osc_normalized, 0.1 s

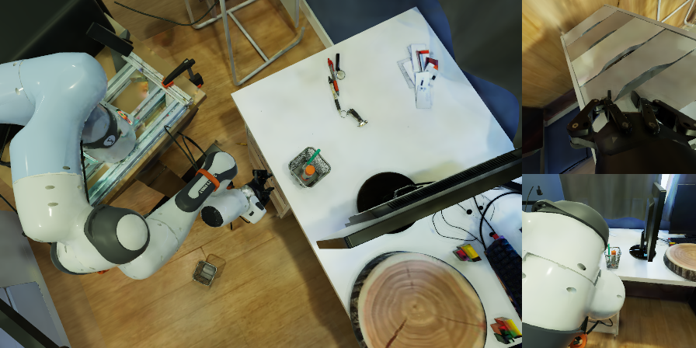R 418 236 -147, 13 65 -74, -64 63 44, 49. Camera 526 42 1038, -13 16 -98, 78 63 0

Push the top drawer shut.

[-0.012, -0.013, -0.009, 0.000, 0.000, 0.000, -0.18]
